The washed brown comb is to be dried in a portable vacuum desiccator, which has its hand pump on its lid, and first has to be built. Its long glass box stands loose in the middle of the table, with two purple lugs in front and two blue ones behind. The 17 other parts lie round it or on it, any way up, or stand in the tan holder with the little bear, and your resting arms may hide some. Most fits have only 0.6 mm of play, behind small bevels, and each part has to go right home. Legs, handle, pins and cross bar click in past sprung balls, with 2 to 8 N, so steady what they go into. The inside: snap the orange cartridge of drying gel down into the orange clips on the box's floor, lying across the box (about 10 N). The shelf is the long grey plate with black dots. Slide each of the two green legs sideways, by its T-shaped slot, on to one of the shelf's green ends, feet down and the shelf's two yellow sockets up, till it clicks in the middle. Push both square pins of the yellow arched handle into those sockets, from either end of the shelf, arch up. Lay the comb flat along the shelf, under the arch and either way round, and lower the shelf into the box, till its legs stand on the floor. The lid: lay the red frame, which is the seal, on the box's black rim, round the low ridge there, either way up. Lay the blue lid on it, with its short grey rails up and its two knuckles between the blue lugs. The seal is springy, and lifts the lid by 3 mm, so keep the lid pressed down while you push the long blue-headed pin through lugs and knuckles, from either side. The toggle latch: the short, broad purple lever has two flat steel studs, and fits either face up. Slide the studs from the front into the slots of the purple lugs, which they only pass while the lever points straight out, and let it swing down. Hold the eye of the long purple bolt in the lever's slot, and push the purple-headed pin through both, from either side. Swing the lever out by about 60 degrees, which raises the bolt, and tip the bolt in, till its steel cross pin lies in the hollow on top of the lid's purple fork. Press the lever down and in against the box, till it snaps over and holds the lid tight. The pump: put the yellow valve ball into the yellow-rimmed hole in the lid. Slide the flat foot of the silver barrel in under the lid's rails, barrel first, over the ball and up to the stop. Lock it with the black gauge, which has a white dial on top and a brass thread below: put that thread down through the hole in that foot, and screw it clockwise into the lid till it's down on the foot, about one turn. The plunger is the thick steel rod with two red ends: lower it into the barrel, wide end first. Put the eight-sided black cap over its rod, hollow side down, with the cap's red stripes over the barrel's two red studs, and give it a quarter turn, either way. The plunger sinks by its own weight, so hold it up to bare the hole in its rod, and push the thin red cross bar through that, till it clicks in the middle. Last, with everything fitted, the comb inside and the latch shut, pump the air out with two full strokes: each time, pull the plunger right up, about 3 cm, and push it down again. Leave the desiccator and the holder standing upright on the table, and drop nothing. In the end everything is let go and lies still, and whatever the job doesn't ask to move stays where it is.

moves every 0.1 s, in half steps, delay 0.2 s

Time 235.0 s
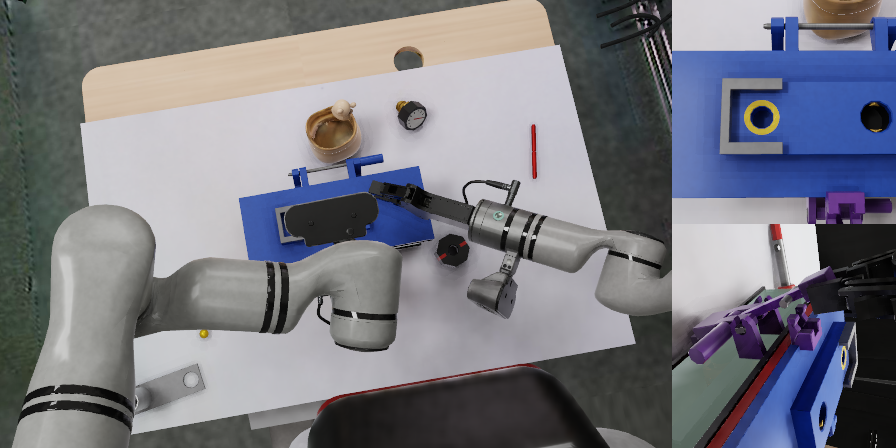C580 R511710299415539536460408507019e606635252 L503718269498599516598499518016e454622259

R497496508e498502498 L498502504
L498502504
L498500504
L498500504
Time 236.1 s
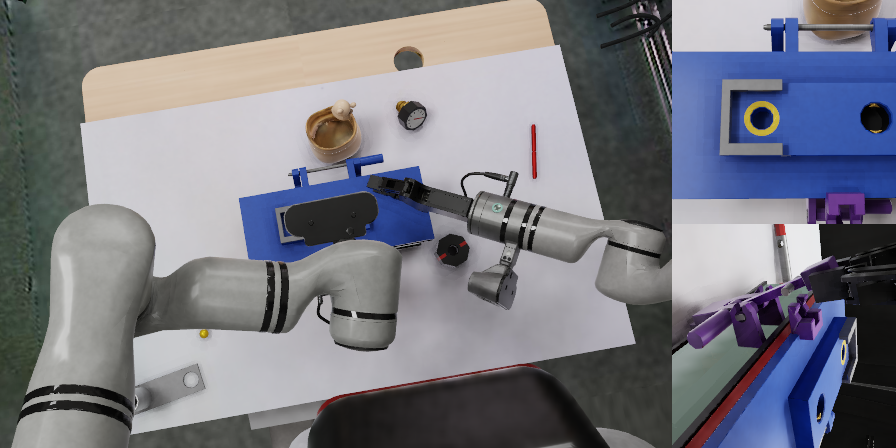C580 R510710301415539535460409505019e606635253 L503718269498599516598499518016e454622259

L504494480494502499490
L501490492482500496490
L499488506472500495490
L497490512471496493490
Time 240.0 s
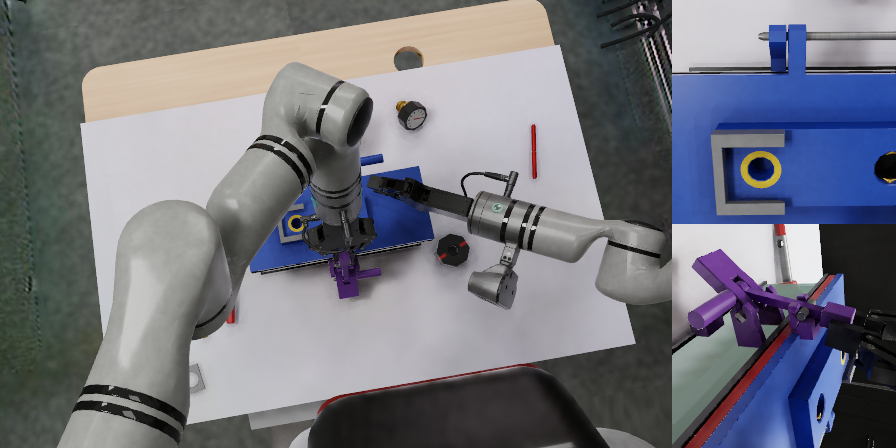C580 R510710301415539535460409505019e606635253 L501716277506596472598499518016e471618259

L499504514
L500500500500500500500
L500500500
hold
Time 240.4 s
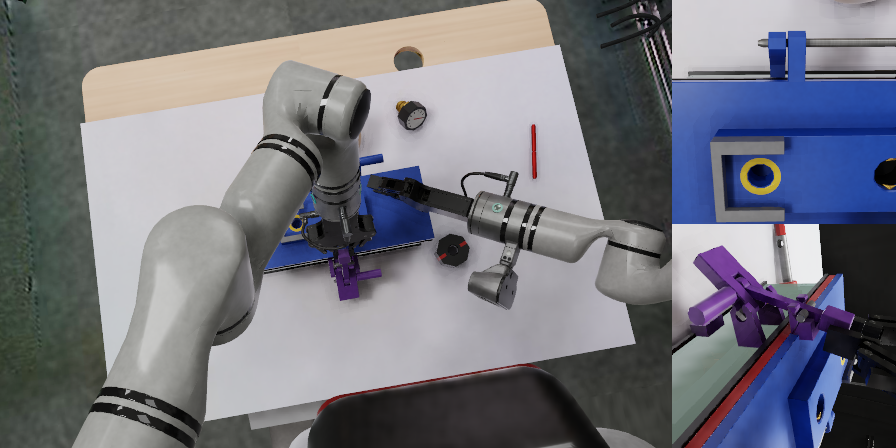C580 R510710301415539535460409505019e606635253 L501717278506596472598499518016e474617258

hold
hold
hold
hold
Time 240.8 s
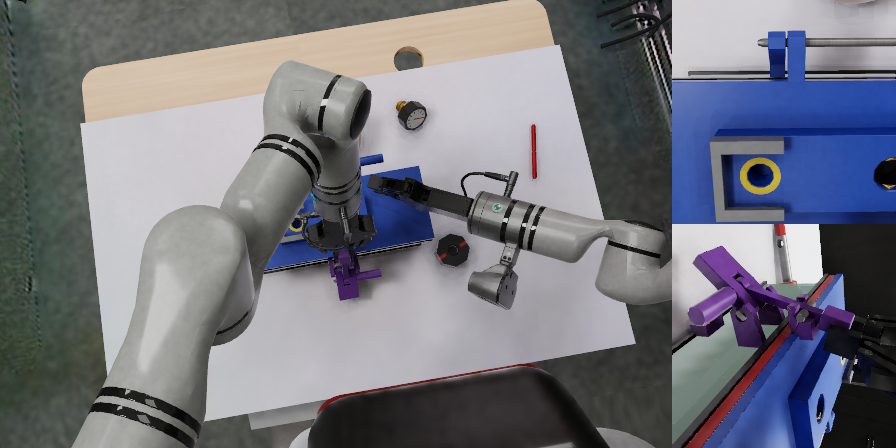C580 R510710301415539535460409505019e606635253 L501717278506596472598499518016e474618258

L500500498
L501498492
L499498492
L499502494
L499504494
L498504496
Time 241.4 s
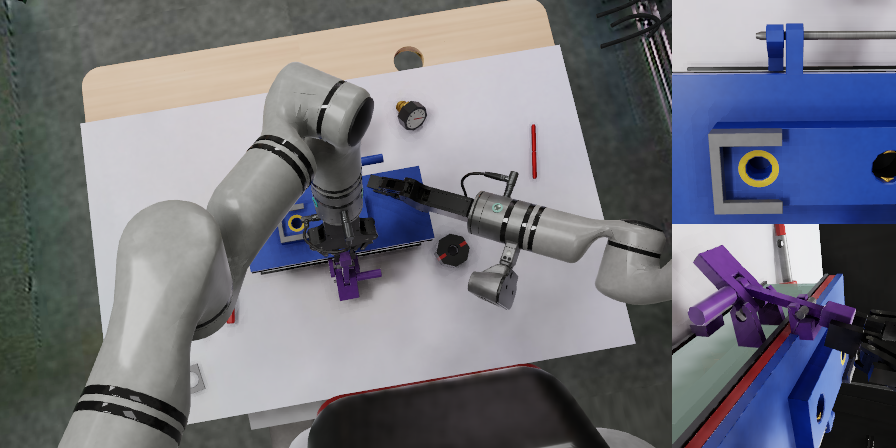C580 R510710301415539535460409505019e606635253 L501716277506596472598499518016e470618259

L500500500
hold
hold
hold
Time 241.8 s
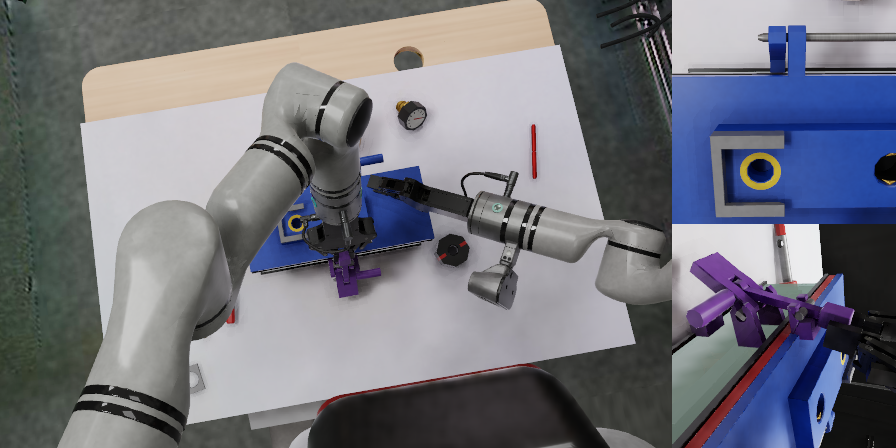C580 R510710301415539535460409505019e606635253 L501717277506596472598499518016e470618259

hold
L500498500500500500514
L500498500500500500508
hold
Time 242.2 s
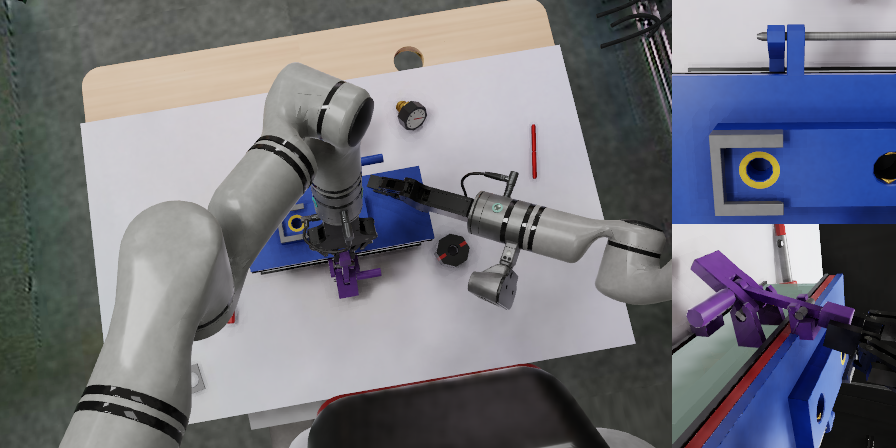C580 R510710301415539535460409505019e606635253 L501716277506596472598499518017e470618259

hold
L495470510
L494442518
L494460518
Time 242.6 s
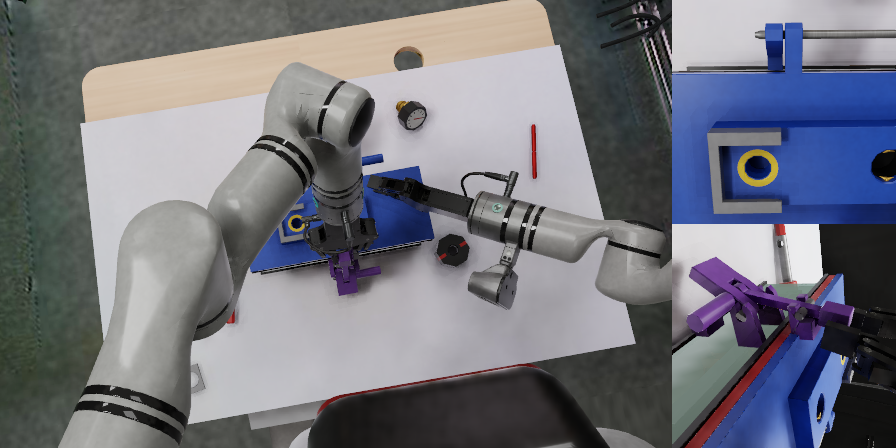C580 R510710301415539535460409505019e606635253 L501715277506596472598499518024e470617259

L497488510
hold
hold
hold
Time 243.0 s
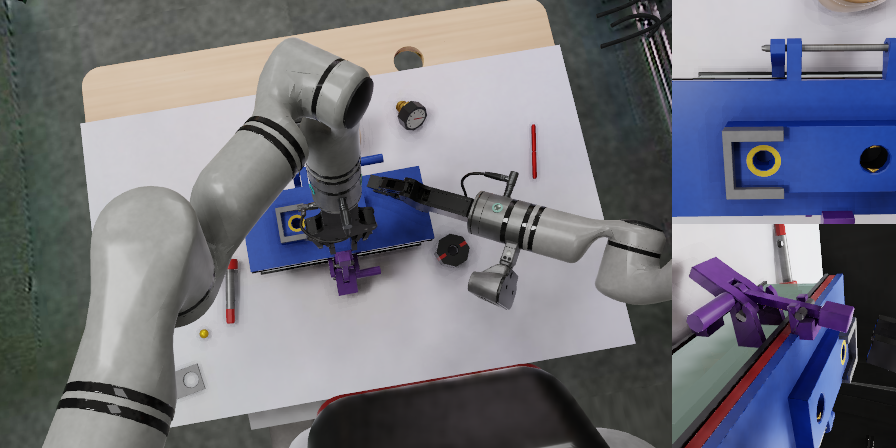C580 R510710301415539535460409505019e606635253 L501709279506596472598499518024e466614261

hold
L497500510504462502500
L494502518508424505500
L477506528508416505500
L477506528506416505500
R490476461517492490482 L479504526504414502539
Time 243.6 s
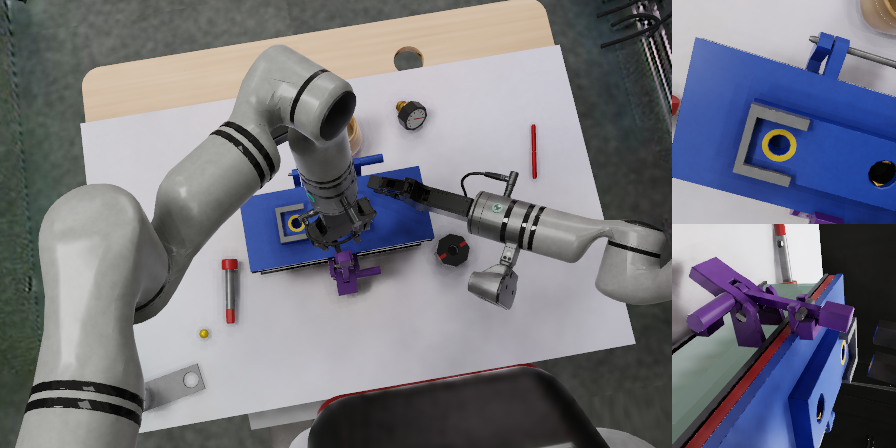C580 R510710301415539535460409505019e606635252 L501709281513597478585501553024e457616261

R480454420534484479482 L482504524504416500539
R477472387543480472492 L479506526502416498527
R480500377549480467500 L484506525500416496508
R472522375547482470500 L488518523500426496500
